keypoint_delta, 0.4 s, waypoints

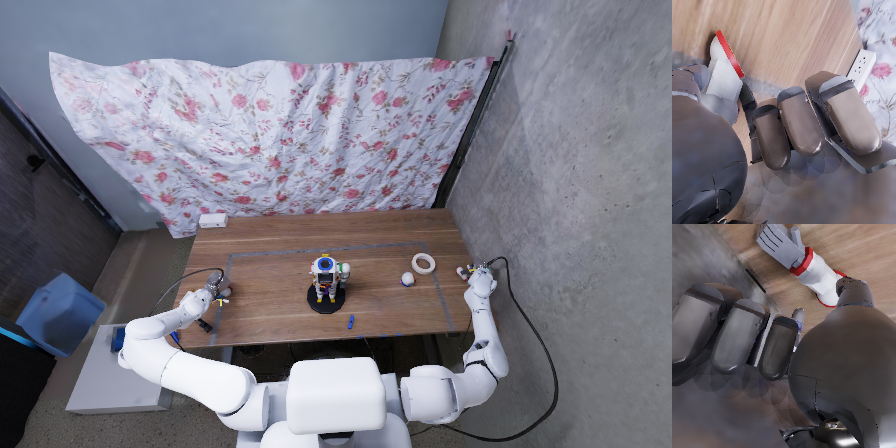R 643 1221 740, -10 98 19, -89 0 -46, 44, tips -49 -128 238, -48 -183 242, -20 -140 138, -1 -142 133, 16 -149 128. L -532 1254 645, -53 84 11, 4 -10 99, 28, tips -84 144 212, -85 186 218, -43 152 124, -25 150 119, -8 162 111. Camera 1284, 1 76 65, 100 -1 0

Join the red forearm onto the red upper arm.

R500544507508499499499500499t500500500i500501500 L500500500499503473501497528t500500500m500500500
